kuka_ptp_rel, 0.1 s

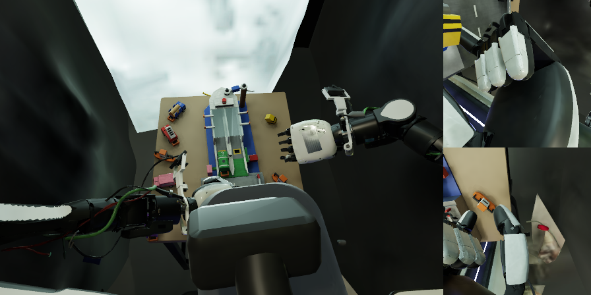R joints -16 -40 60 -106 62 -8, 367 -182 125, -25 0 -97, 5 -100 -1, 26, tips 43 99 66, 46 47 71, 22 75 5, 35 74 -9, 46 75 -28. L joints 41 -45 24 46 -17 81, 272 56 79, 0 1 -100, -1 -100 -1, 19, tips 40 -96 71, 39 -51 72, 22 -73 14, 35 -74 -2, 50 -73 -16. Camera 22 43 765, 51 -3 -86, -4 -100 1

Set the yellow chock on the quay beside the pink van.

R: GRIP(31.4)
L: PTP_REL {A1 -0.98, A2 0.71, A3 1.16, A4 8.87, A5 -1.37, A6 -9.47}
L: GRIP(0.0)
